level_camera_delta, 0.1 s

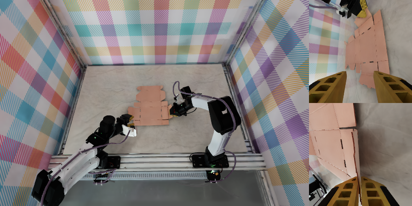R 97 934 457, -60 80 -1, 80 60 0, 1. L -141 843 371, 63 47 62, -1 80 -60, 42. Camera 963, -1 86 50, 100 1 0

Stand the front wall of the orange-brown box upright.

R501492506483501507499 L500500500500500500499
